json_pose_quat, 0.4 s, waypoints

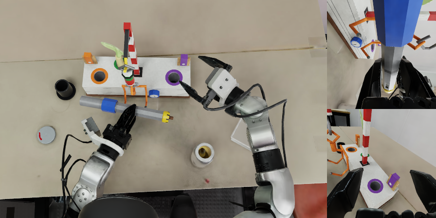R 397 -119 189, 63 76 -18, 78 -60 19, 70. L 311 23 145, 89 -44 -13, 13 -4 99, 26. Camera 79 -54 924, 29 0 -96, 1 -100 0
{"right": {"position": [0.397, -0.119, 0.189], "rotation": [0.214, -0.660, -0.395, -0.603], "gripper": 0.070}, "left": {"position": [0.311, 0.023, 0.145], "rotation": [0.562, 0.635, 0.406, 0.341], "gripper": 0.026}}

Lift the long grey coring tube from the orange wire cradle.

{"right": {"gripper": 0.071}, "left": {"position": [0.313, 0.019, 0.133], "rotation": [0.566, 0.634, 0.411, 0.330], "gripper": 0.000}}
